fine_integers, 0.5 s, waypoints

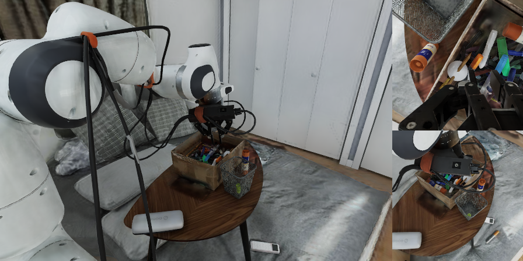R 596 25 160, 17 -6 -98, -46 88 -13, 25. Camera -38 -365 586, 71 54 -46, 59 -81 -5
59558,2499,16031,-7223,28970,-1484,2536

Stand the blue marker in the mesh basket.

59622,7307,12638,-3308,26027,843,2528
